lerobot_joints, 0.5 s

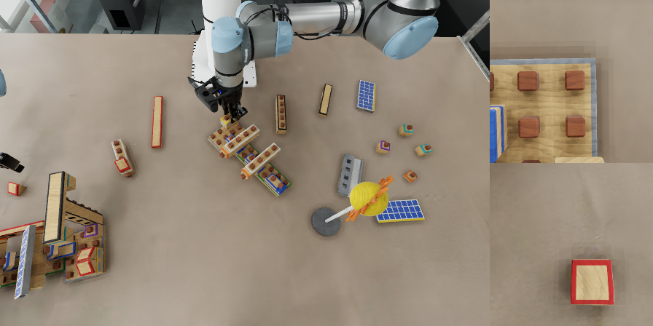R joints 62 -90 92 -64 128 57, 485 -621 70, 0 1 -100, -33 -94 -1, 50. L joints -19 -134 -94 -85 -103 -24, 318 18 61, -1 0 -100, -78 -62 0, 32. Camera 800 5 697, -43 7 -90, 6 100 5
{"right_j1.pos": 62.3, "right_j2.pos": -90.3, "right_j3.pos": 91.5, "right_j4.pos": -64.3, "right_j5.pos": 128.1, "right_j6.pos": 56.9, "right_grip.pos": 57, "left_j1.pos": -19.2, "left_j2.pos": -134.4, "left_j3.pos": -94.2, "left_j4.pos": -85.3, "left_j5.pos": -102.7, "left_j6.pos": -24.5, "left_grip.pos": 36}

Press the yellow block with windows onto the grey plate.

{"right_j1.pos": 62.3, "right_j2.pos": -90.2, "right_j3.pos": 91.6, "right_j4.pos": -64.4, "right_j5.pos": 128.1, "right_j6.pos": 56.8, "right_grip.pos": 57, "left_j1.pos": -19.2, "left_j2.pos": -134.2, "left_j3.pos": -93.6, "left_j4.pos": -86.2, "left_j5.pos": -102.3, "left_j6.pos": -25.1, "left_grip.pos": 0}
